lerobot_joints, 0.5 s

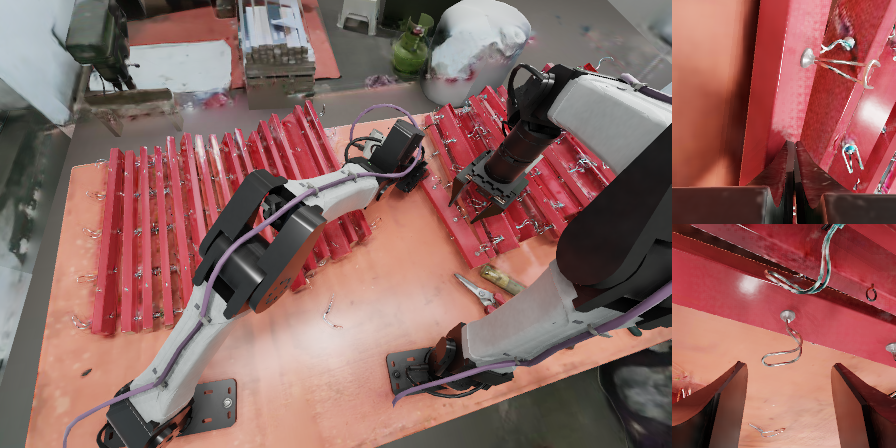R joints -24 107 84 -71 2 33, 280 -341 84, -7 0 -100, -83 -56 6, 50. L joints -49 146 112 2 4 -88, 409 -306 36, 50 -67 -55, 34 -43 84, 0. Camera 61 -12 553, 41 -11 -90, -14 -99 6
{"right_j1.pos": -23.7, "right_j2.pos": 106.6, "right_j3.pos": 83.7, "right_j4.pos": -70.7, "right_j5.pos": 1.7, "right_j6.pos": 32.7, "right_grip.pos": 57, "left_j1.pos": -49.2, "left_j2.pos": 146.2, "left_j3.pos": 111.5, "left_j4.pos": 1.6, "left_j5.pos": 3.6, "left_j6.pos": -88.5, "left_grip.pos": 0}

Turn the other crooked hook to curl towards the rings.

{"right_j1.pos": -23.6, "right_j2.pos": 107.1, "right_j3.pos": 81.5, "right_j4.pos": -67.9, "right_j5.pos": 1.9, "right_j6.pos": 38.4, "right_grip.pos": 57, "left_j1.pos": -49.1, "left_j2.pos": 147.1, "left_j3.pos": 110.8, "left_j4.pos": -1.6, "left_j5.pos": 3.2, "left_j6.pos": -87.8, "left_grip.pos": 0}
